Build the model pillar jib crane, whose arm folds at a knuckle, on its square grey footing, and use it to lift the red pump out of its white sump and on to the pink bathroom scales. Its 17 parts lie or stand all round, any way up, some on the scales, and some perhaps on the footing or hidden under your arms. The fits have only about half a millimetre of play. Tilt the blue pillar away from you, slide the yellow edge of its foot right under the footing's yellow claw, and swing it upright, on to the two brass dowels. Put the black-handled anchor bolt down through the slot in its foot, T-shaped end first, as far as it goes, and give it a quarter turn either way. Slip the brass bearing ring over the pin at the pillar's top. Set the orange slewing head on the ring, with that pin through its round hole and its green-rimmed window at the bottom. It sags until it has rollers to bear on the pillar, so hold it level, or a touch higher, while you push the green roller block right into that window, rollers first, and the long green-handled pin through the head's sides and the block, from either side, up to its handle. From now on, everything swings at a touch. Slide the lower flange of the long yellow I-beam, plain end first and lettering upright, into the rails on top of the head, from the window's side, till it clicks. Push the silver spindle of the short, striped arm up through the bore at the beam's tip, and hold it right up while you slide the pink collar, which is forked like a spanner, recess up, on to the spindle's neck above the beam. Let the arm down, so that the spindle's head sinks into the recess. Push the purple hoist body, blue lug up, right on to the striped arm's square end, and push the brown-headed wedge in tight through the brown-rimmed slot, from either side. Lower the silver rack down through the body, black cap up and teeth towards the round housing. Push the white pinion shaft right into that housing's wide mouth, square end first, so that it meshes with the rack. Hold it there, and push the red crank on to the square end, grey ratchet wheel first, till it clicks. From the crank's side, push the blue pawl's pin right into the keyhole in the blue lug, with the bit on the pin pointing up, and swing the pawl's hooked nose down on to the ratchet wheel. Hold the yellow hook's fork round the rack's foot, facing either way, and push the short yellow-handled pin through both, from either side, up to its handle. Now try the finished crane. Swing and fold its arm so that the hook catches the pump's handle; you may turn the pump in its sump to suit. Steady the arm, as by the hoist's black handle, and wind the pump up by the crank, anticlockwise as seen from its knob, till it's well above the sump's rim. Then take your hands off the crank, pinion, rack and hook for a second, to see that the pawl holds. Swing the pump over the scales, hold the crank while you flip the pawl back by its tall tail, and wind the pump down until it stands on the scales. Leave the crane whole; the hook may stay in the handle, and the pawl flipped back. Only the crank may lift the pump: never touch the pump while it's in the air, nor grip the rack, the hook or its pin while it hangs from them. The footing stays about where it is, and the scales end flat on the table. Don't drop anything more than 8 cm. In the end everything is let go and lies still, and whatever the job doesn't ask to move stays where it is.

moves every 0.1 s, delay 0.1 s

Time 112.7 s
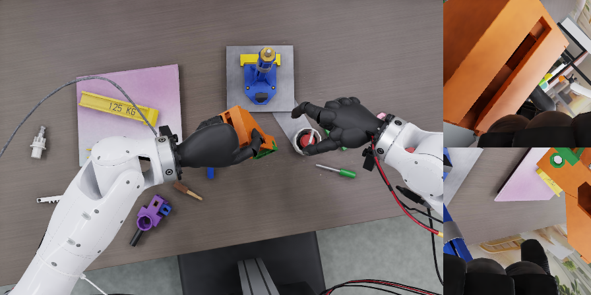C586 R543727272415540465526475407060e643692196 L508724271542589519582454534052e418697186

R525471513502501492505 L515482523501501509490
R517479509502500495500 L510488516501501506490e506484522
R517481508501500495508 L510490516501501507490e506481523
R522478509500500493508 L511494520501500511490
